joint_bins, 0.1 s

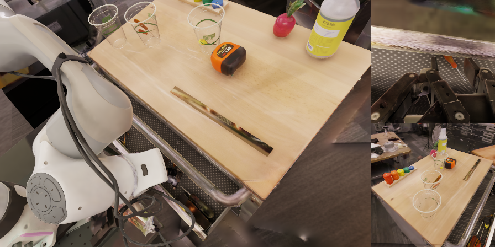R joints -113 -70 114 -163 134 105 -118, 333 -141 -97, 44 10 -89, -20 98 0, 39. Camera 320 -372 451, 20 46 -86, 71 -68 -20

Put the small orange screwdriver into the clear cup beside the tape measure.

127 128 129 129 129 128 128 118
